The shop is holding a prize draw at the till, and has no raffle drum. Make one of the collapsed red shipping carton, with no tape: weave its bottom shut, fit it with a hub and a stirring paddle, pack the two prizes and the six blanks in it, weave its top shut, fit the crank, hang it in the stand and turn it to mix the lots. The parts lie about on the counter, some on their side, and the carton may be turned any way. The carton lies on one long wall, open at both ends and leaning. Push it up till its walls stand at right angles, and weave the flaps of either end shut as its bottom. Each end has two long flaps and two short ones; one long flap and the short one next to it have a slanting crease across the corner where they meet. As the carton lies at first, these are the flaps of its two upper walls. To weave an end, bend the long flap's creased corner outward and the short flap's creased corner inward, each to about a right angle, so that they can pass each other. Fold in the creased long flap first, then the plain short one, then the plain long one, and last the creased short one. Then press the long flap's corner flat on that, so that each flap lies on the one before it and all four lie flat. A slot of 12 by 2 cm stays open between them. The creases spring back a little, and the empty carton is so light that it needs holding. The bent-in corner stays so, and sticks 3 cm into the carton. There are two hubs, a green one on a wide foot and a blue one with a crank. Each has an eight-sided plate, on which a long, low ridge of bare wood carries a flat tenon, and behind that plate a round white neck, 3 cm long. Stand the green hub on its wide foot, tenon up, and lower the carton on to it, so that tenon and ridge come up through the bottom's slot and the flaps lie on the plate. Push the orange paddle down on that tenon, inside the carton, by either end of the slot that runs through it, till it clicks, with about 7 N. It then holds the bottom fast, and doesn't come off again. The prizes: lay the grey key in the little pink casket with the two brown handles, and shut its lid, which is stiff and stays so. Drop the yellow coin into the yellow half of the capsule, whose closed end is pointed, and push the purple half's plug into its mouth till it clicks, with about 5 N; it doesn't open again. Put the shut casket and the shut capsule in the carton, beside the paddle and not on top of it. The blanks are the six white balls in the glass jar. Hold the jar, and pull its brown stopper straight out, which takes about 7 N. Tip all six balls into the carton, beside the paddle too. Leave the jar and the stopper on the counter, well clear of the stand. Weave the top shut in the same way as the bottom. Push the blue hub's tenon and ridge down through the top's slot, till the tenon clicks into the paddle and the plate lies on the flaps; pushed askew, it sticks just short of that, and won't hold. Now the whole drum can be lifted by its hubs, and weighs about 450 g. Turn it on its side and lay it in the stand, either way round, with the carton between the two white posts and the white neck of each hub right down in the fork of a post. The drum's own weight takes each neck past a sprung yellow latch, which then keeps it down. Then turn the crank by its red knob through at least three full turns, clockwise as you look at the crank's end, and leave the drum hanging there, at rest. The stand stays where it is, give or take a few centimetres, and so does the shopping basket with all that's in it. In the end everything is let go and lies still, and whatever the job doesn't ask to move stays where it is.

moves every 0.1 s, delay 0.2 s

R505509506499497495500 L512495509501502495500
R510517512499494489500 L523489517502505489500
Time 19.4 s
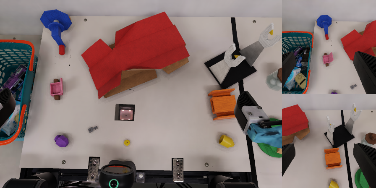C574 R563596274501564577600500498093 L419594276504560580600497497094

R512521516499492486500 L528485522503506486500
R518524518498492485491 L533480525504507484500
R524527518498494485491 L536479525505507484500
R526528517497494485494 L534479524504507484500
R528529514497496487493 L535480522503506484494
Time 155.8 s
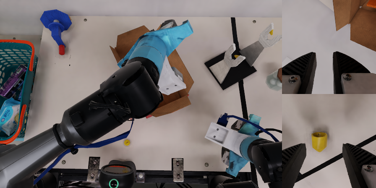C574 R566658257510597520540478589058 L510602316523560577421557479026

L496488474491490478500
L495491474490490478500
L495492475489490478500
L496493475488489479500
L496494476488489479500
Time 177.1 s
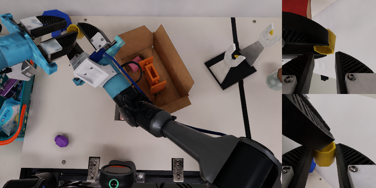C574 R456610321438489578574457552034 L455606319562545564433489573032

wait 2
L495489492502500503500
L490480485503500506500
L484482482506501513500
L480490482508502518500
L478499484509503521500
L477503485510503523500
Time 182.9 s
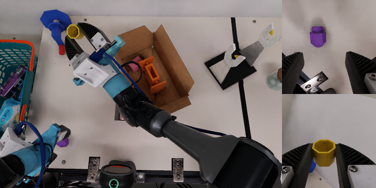C574 R456610321438489578574457552034 L435658253507596528554473580066

L498509501496499505494
L495520501491498510494
L493526502488498514491
L494528503488497514493
L496527504491498510494
L497525505494498507500
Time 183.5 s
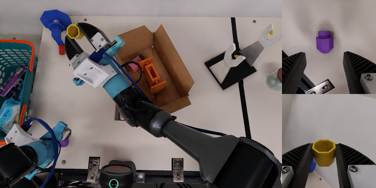C574 R456610321438489578574457552034 L433664252494598517556489582057

L498522505497499503500
L499520504
L500513503
L501506503
L501502502
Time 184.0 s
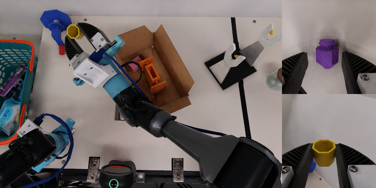C574 R456610321438489578574457552034 L431673254484598508555502584053

L501502501
L501502501501500499460
L501502501501500499460
L501501501501500499461
L501501501501499500468
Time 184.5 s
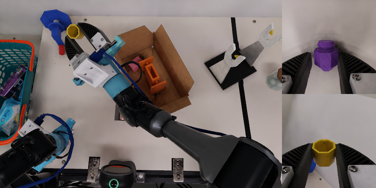C574 R456610321438489578574457552034 L431674254484598508555502584037

L500500500501499500468
L500500500501500500468
L500488500
L500475500
L500477501
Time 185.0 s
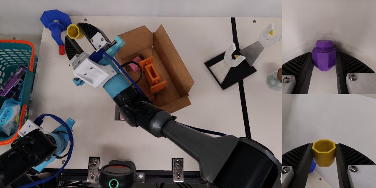C574 R456610321438489578574457552034 L431674254484598509553501585034

L500484500
L501493499
L502495499
L502495499
L502495499
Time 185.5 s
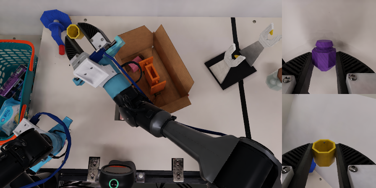C574 R456610321438489578574457552034 L430670254484598509554501584034

L502496499
L502498499
L502499499
hold
hold
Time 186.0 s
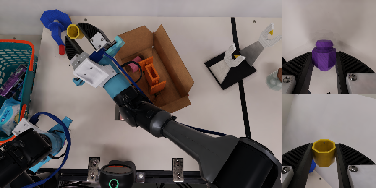C574 R456610321438489578574457552034 L431668254484598510554500584034

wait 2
R512496492498498502490 L512492505501498494490
R524492485495497505490 L524483510503496488490
R529490480494496506490 L529479512504496486490
R534490480493496507490 L530477511505496485490
R536492480492496507490 L530475511505496485490
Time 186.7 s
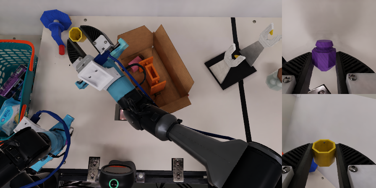C574 R459609317437489577574461555034 L436665256492599511553495585034

R535495480492496506490 L530475511504496485490
R534498480492496506490 L530472511504496484490
R535501479492496506490 L531471511504496483490
R535502478492495506490 L531469511504496483490
R535505478492495506490 L530468510504497484490
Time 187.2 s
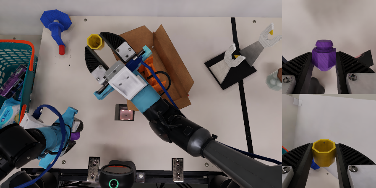C574 R472604309434489574574474562034 L448655260512598517546479587034

R534506478492495506490 L530466510504497484490
R534508478492496506490 L530465511504497483490
R524506485494497504490 L521476509503497488490
R524506485494497504490 L521474508503498488490
R527508484494497505490 L524470509503498486490
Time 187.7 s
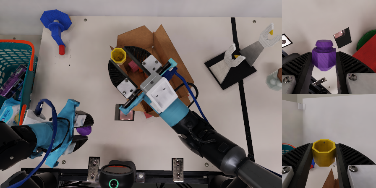C574 R486605300430490571572488569034 L460642262531593521537468587034

R532511480493497506490 L528463511503497483490
R523509484495497505490 L522472510503498487490
R523509484495497505490 L522471510503498487490
R525510483495497505490 L523468510502498486490
R530513480494496506490 L527463511502497483490
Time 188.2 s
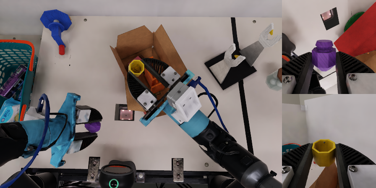C574 R496608294428491569569498572033 L469631263546586522530461587034

R522511484495497505490 L522472511502498487490
R511507489497498503490 L522472511501498487490
R505502495 L524470512500498486490
R504501498 L528464513499498484490
R503501498 L522472512499498488490
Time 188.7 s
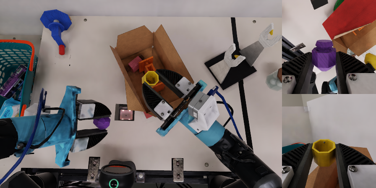C574 R503611289426491567566506574034 L477620265560576523522457587034

R503502498 L523473514498497487490
R503502498 L525471515497497486490
R502502499 L529467517496497484490
L532467521494497482490
L533469524492497482490
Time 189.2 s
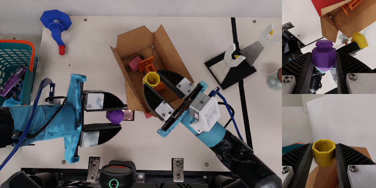C574 R504611289426491567567506574033 L487608267573566520514458590034

L529475523493497484490
L528481527491496485490
L527486529490496486490
L525489530490495488490
L516492524494496491490
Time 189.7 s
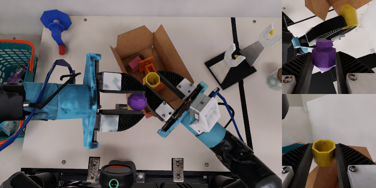C574 R504612289426491567567507574033 L500598272585552513505468594034

L512496522495496493490
L510498521495496494490
L510500522494495495490
L509500521495495495490
L507500520496495496490
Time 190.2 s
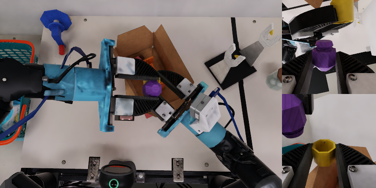C574 R504612289427490567567507574033 L506597278589545509501478597034

L506500518496496496490
L506500518496496496490
L506500517496496496490
L505500517497496496490
L503499515498496497490
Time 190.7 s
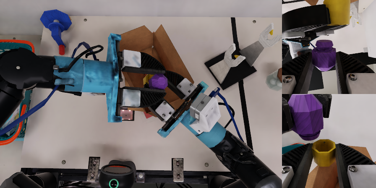C574 R504612289427490567567507574033 L510598282591542508499484599034

L501498513500496498490
L500499511500496499490
L500499511500497499490
L499499511500497499490
L499499510500497499490
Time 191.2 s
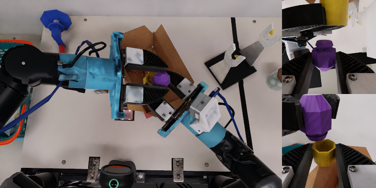C574 R504612289427490567567507574033 L511598283591540507498486599034

L499500508500497499490
L500499505
L500500503
hold
hold
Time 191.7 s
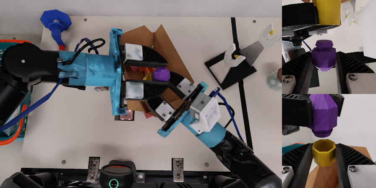C574 R504612289427490567567507574033 L511598286591539510495486599034

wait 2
L497508501500500501490
L495516503501500502490
L495514503
L497509501
L499504500
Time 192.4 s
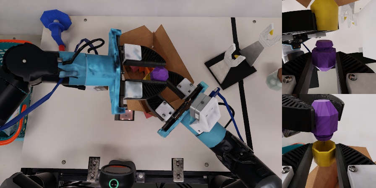C574 R504612289427490567567507574033 L510600286591540510495486599034

L500502499
L499505499
L498509500
L497511500
L497511500
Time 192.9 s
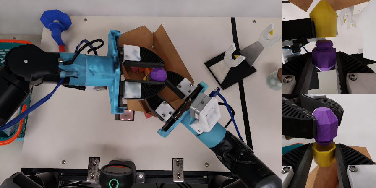C574 R504612289427490567567507574033 L509602287591541510495485599034

R501496499501500501490 L497511501
R501492499502500502490 L497511501500500502490
R501488499503499503490 L497512502
R501484498504499504490 L496515503500500504490
R501481498505499505490 L495519503499500505490
